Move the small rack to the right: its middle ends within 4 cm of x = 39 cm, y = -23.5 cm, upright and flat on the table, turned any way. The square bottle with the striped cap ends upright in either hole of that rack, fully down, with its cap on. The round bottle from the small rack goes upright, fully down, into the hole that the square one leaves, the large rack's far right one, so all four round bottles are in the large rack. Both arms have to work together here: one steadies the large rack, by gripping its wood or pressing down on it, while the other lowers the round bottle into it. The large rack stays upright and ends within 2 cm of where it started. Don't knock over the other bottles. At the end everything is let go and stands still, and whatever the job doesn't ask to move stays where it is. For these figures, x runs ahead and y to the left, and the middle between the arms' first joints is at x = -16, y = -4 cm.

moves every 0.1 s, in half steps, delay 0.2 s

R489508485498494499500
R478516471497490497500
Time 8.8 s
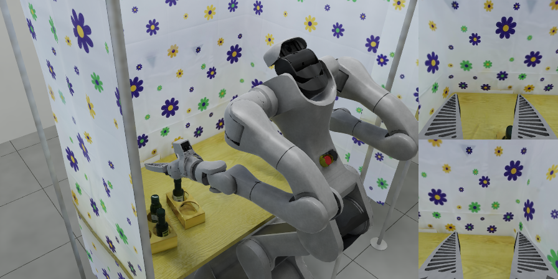C534 R552714624441534573577495564119e639666485 L452715537441536572577500564119e555662411

R457530446497482495500
R442540426494474492500
R431546414492468491492
R427550407492466491492
R425550403492466491492
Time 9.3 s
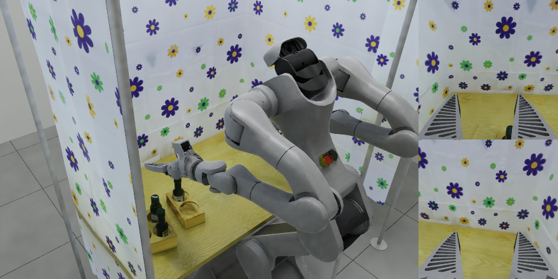C534 R543720612433539563567495574117e644665488 L452715537441536572577500564119e555662411

R425550403492466491500
R425550406494468492494
R427550407494468492500
R429550407493470489494
R431548408496472489500
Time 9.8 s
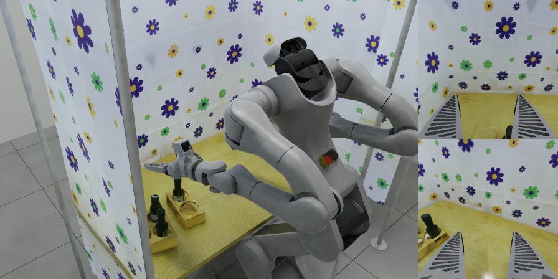C534 R524733587421548538542497591103e650671497 L452715537441536572577500564119e555662411

R434546408498472490494
R434548408498474490500
R435548409497476487494
R438546412499478489500
R440544413501482490494
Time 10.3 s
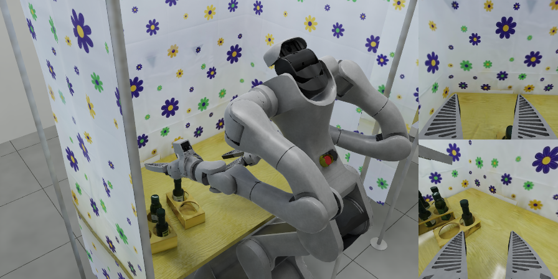C534 R506745561419557515518499598092e648684507 L452715537441536572577500564119e555662411

R440546410500482487500
R440546413500484487494
R437544416502486488500
R447538427502488491495
R454530440501490493500
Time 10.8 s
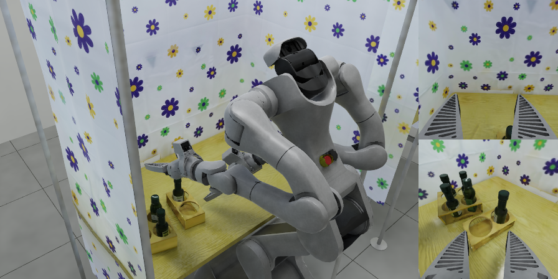C534 R491758534425566501501500600082e635697513 L452715537441536572577500564119e555662411

R467522459502492494500
R475514471501494496500
R486510483e478500486
R489506488e486494483
R493502489
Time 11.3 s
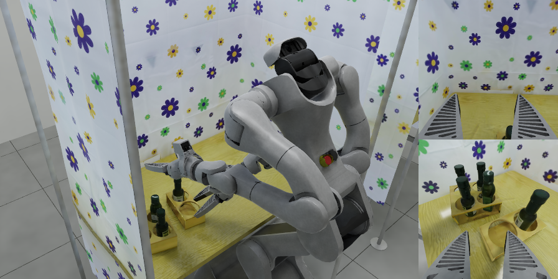C534 R483764521429570495493500600078e624702513 L452715537441536572577500564119e555662411

R498500496
hold
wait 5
R490518497
R480536496500498500500
R467552501
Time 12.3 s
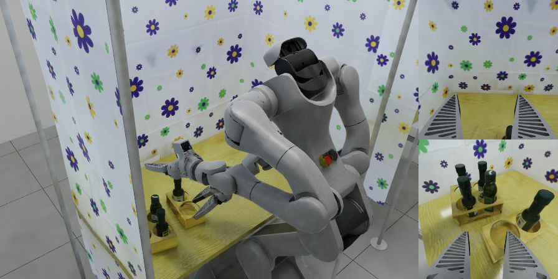C534 R482765520429570495493500600078e622701511 L452715537441536572577500564119e555662411

R456560502
R459546502
R466530503
R476516506
R484512507
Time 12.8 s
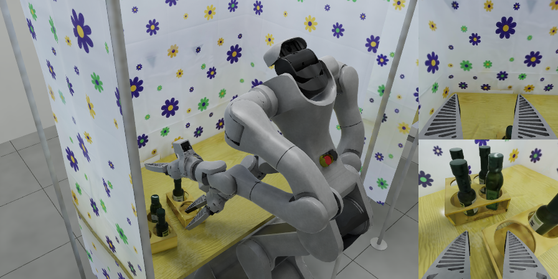C534 R474777518429571494492500600078e615703511 L452715537441536572577500564119e555662411

R492506506500500500460
R496502507500500500460
R498500506500500500460
R499502504498500499467
R502502504498500499468
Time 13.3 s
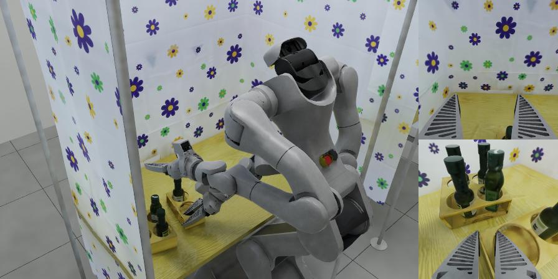C534 R471779518429570494491499600033e612703511 L452715537441536572577500564119e555662411

R502502504500502500469
R502502504500502500469
hold
hold
hold
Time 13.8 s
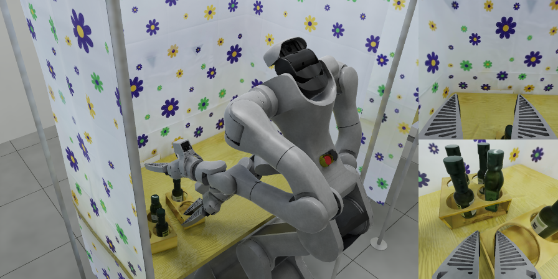C534 R471779518429570494491500600032e612704511 L452715537441536572577500564119e555661411

R500484503 L501506483498500499495
R500468503 L501510464497498497495
R504464535502504501490 L504520436494496495483
R508470565502510501490 L508526416492496494486
R516486597502516501490 L509532406494496492480e510408482
R519494602502516501490 L508532400492496491486e500410482
R519496599500516500490 L511534402491498492479
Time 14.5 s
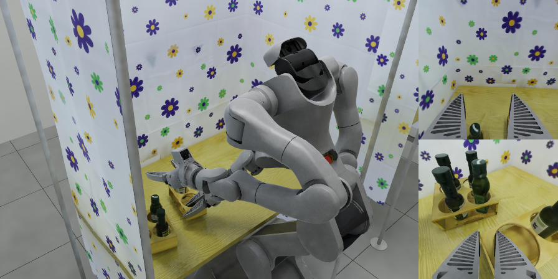C534 R473774528429571498497500600032e613704512 L452719523440540569576500565093e559649410

R517494598499516502490 L510534404491496492486
R519494599499518502490 L506542406491494492478
R519494599502518501490 L505546407491496492485e483456489
R517494598502516501490 L502558420491496492477e473476482
R516494599499516502490 L501568433489496491484
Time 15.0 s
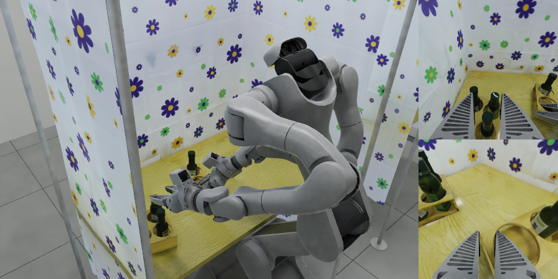C534 R479774556430571509513500599032e613706515 L453728499441549564573499568053e560634408

R515492601499516502490 L493578455491496492479
R513490602500518503490 L489586473492496494487
R513490602502518501490 L489584488492496494485
R513492602502516501490 L490578494494498495491
R513494602500516503490 L491558498495498496495
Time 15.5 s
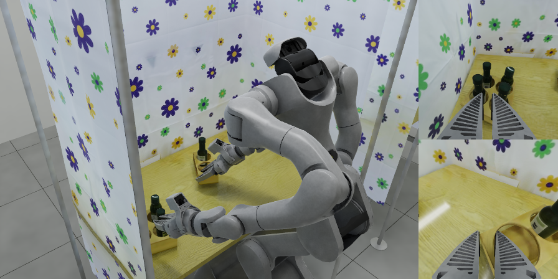C534 R485774583433571520529500596032e609708519 L452746486442558558571500571015e554637405

R513496602500516503490 L491542498
R512494601500516500490 L496526499498500499496
R513494602500518500490e456508528 L498518499
R512494601500518503490e457506526 L500510500
R513496600502516501490 L500506500
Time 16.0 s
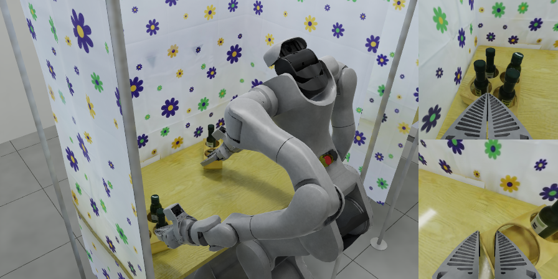C534 R490774610437571530543500590032e602710526 L450758485443561555570500572000e551646404

R507500582502512501490
R501508561502508501490
R497516531
R495520512
R495518503
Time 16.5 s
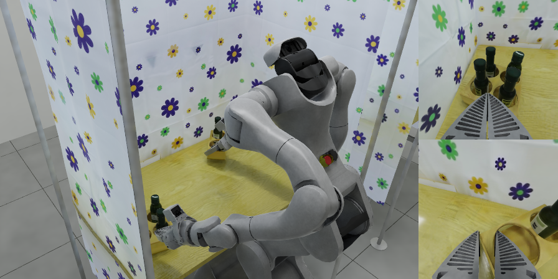C534 R494776630441571537553500585032e594712533 L450758485443561555570500572000e551647404

R496514502
R497506500502502501540
R500500500500500500540
R500500500500500500537
R502500501500500500511
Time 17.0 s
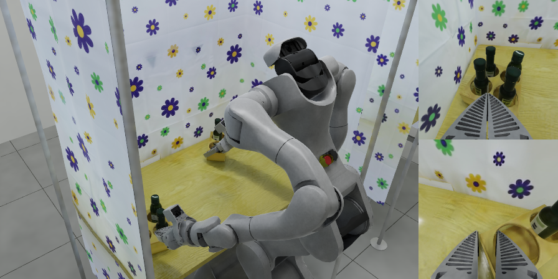C534 R494779631440571538553500585050e594712533 L450759485443561555570500572000e551647404

hold
hold
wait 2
R511486493
R523472485
R537456468
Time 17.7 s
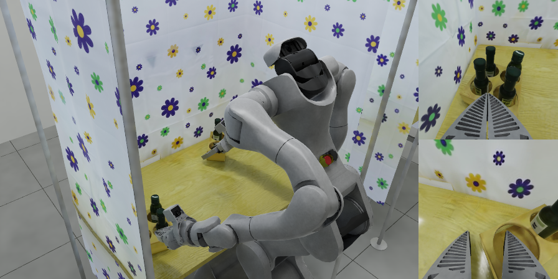C534 R494778631440570538553500585073e595712533 L450759485443561555570500572000e551647404

R543444455500496500500
R509440424500486503500
R480444402502478504500
R471444395502476507500
R471446397502476507500
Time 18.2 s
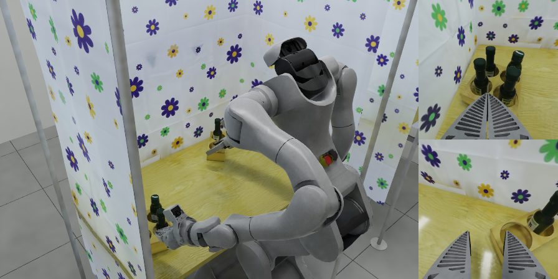C534 R498765619436569534548501588073e603711528 L450759485443561555570500572000e551647404

R468450395502476507496
R465450395502476507500e529490478
R462460393501476508500e524490478
R455466389501476508500
R450478388502474510500
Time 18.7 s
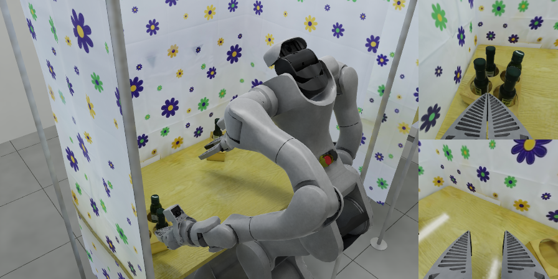C534 R488751592425563520527503596070e612709523 L450759485443561555570500572000e551647404

R448484394502476510500
R448496388502476507500
R445498388504476508500
R445496394504476508495
R445498394504476508495
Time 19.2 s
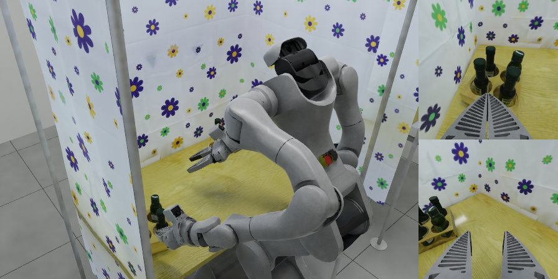C534 R474745562417556502505504600070e616707521 L450759485443561555570500572000e551647404

R443496397504476508500
R441496396502476510500
R448494412502480510500
R458494423502484507500
R469494443502488504500
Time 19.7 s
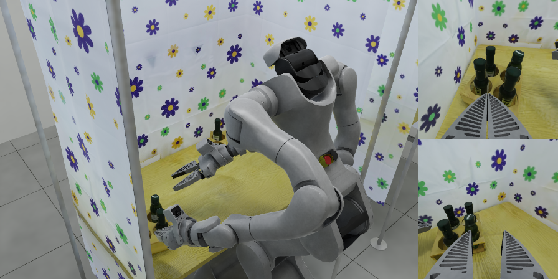C534 R461745534415550485483502599064e613708522 L450759485443561555570500572000e551647404

R477496462502492504500
R484498476502494504500
R489498483
R495496488
R496496492
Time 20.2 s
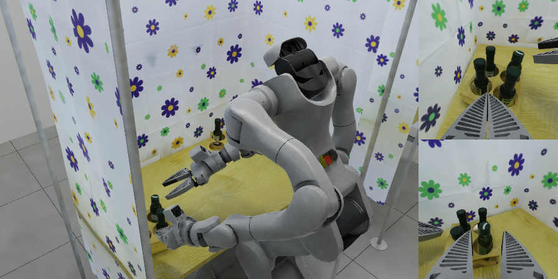C534 R455744524414547478475500597064e609709523 L450759485443561555570500572000e551647404

R497498495
R498498496
R498500496
R498500496
R498498496
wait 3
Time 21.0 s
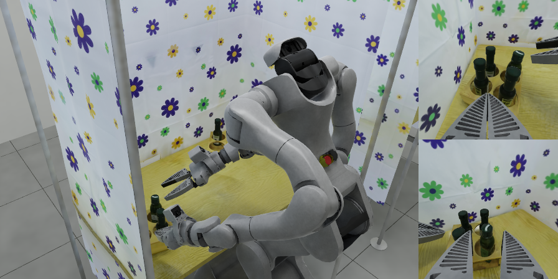C534 R454744522414546477475500597064e608709523 L450759485443561555570500572000e551647404

hold
R483512496
R466524490
R449532483
R437536479
R444528482
R456516487
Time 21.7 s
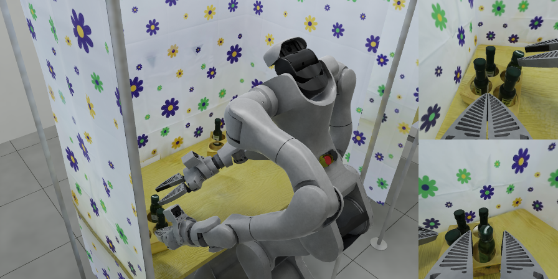C534 R447750520414547478475499597064e603709522 L450759485443561555570500572000e551647404

R472508490
R484504491
R492502494497498500460
R497500495497498500460
R500500497500500500460
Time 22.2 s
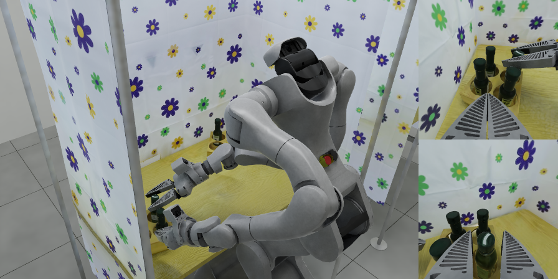C534 R439754518414547478475499597054e595709522 L450759485443561555570500572000e551647404

R500500497500500500462
R500500497500500500462
R500500497498500499462
hold
hold
hold
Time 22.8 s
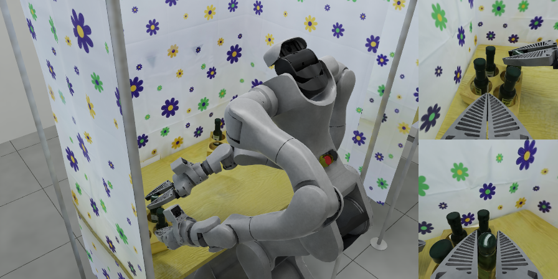C534 R438754518414547478474500597039e595709522 L450759485443561555570500572000e551647404

hold
R500484497
R501466493
R497444495
R498434496
R497428500
R497426503
